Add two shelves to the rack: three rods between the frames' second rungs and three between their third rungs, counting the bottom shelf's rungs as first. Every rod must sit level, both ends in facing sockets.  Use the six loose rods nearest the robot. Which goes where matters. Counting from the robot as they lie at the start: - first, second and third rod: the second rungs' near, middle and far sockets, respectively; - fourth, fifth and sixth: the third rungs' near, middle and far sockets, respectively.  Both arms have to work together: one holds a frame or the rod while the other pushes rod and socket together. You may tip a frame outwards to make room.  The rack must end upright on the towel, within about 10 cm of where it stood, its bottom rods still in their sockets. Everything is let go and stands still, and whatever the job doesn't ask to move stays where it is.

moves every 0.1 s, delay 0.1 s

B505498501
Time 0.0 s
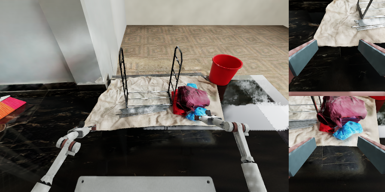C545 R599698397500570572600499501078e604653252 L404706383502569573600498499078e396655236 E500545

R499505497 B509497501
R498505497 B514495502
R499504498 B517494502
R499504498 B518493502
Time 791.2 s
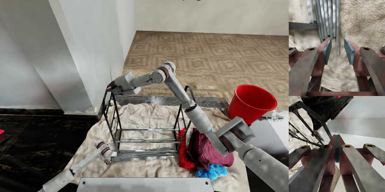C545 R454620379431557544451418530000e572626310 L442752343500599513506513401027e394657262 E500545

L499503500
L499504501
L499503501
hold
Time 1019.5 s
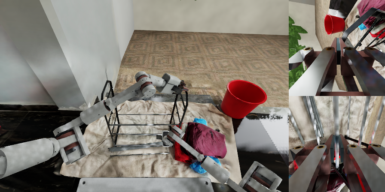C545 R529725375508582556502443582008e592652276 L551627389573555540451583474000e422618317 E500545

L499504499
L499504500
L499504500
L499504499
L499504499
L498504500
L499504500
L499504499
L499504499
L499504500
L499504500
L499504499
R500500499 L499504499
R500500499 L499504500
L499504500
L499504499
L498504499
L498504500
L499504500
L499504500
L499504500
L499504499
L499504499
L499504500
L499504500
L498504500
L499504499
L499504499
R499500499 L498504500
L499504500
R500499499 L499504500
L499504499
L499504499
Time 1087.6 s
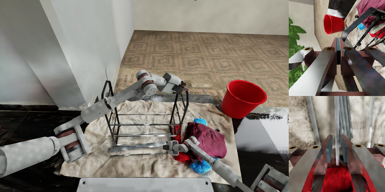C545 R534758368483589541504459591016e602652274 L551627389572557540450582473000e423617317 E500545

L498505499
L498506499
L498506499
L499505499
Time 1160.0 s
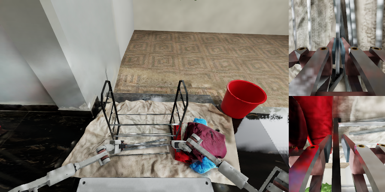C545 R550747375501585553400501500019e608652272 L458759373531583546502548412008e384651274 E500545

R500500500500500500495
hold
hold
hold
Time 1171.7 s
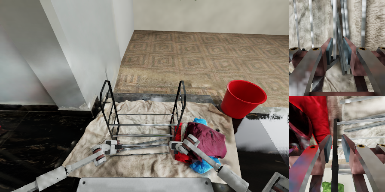C545 R545735366505584553400501508021e607653267 L451751366526587543502544410021e376651269 E500545

R500492496 L499498497
R499491496500500501500 L500500497498499502500
R500488495 L500502495496499503500
R500487495500500501500 L502501496496499502500
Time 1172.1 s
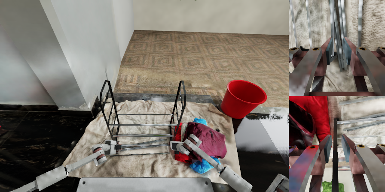C545 R545730364505585553400500508021e609653266 L450751364522589540501540409021e377651269 E500545

R500487495 L501501497496499502500e511502501
R500487495500500501500 L501502496496499503500e512503500
R499487495 L501502496496498503500
R500488495500501501500 L501502496496499503500
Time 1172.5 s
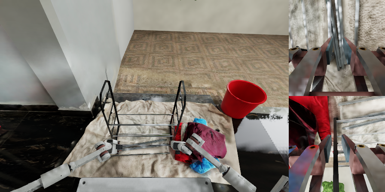C545 R545725362504585553400499508021e611653265 L450751363518592535501535406021e381652271 E500545

R500490496 L501501497497499502500
R498490496499500501480 L501501497497499502500
R497488496499500502480 L501502496497499502500
R497486497500500502490 L501502496496499502500
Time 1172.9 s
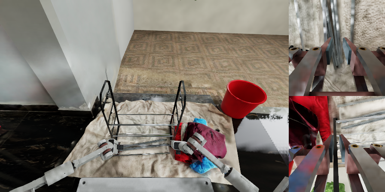C545 R544720360502585552400497509000e612653264 L451752361514594530502531405021e384651273 E500545

R497487497 L501502495496499503500
R496487496500500502500 L501501497497499503500
R496487496e505498503 L501502496496499502500
R497487497500501502500e505498504 L501502496496499502500
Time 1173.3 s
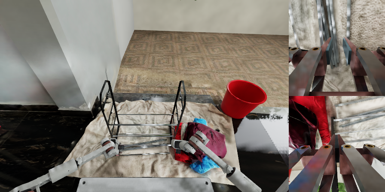C545 R543715358500585552401495509000e613653264 L451753359510596525503524403021e387651275 E500545

R497489498 L501501497497499502500e512501501
R497489497499500502500 L501501497497499502500e513501501
R496488497 L501502497496498503500
R495487499500500502500 L501502496496499503500
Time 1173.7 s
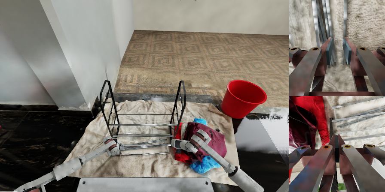C545 R542710356498586551401492510000e613652265 L451754357505598519503519402021e391651277 E500545

R494487498500500503500 L502501496496499502500
R495487498500501503500 L501502496496499503500
R495487497500501503500 L501501497497499503500
R495487497 L501501496497499502500
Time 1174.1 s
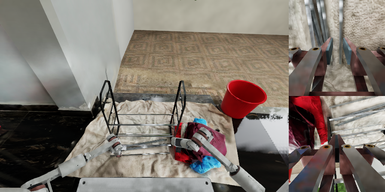C545 R539704356495586551401488510000e613652265 L451755355501599514504514401021e395650280 E500545

R495488498499500502500 L501502496496499502500
R495488498499500503500
R495487498
R495487498500500502500
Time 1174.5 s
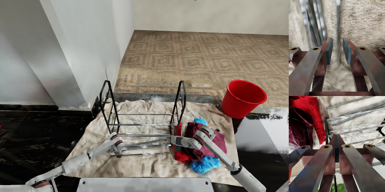C545 R538700354493586550402486511000e613652266 L451755354499599511505511401021e398649281 E500545

R494486498500500503500
R495487497500501503500
R495487498500501503500
R495487498
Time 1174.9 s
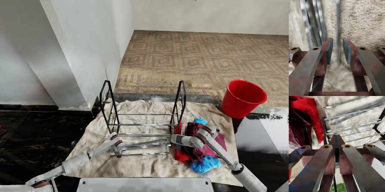C545 R535694353490586550402481511000e612652266 L451755354499599511505511401021e398649281 E500545

R495488498499500502500
R494488498499500503500
R494487499
R493487499500501502500
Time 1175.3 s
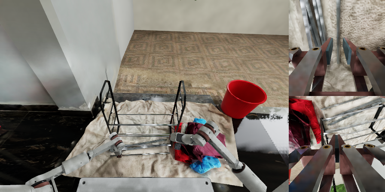C545 R533689352487586549403479512000e611652268 L451755354499599511505511401021e398649281 E500545

R492486499500501503500
R493487499500500503500
R494487499500500503500
R493487498499500503500
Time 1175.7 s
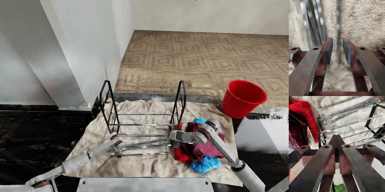C545 R530684352484586549404475513000e609652269 L451755354499599511505511401021e398649281 E500545

R494489499
R493490501500501502500
R491489502500501503500
R491489502499500503500e496498508
